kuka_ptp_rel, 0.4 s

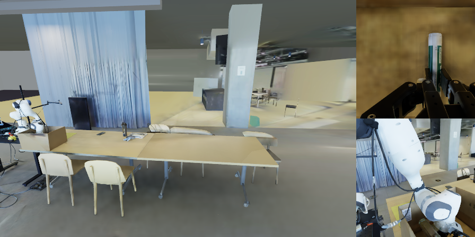R joints -31 38 10 -121 -21 140 -9, 441 -195 33, -32 -2 -95, -7 100 0, 17. Camera 2949 -2300 1130, -14 95 -27, 99 14 0

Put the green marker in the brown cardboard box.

PTP_REL {A1 -0.07, A2 -0.08, A3 0.07, A4 -0.07, A5 -0.04, A6 -0.04, A7 0.02}
GRIP(0.5)
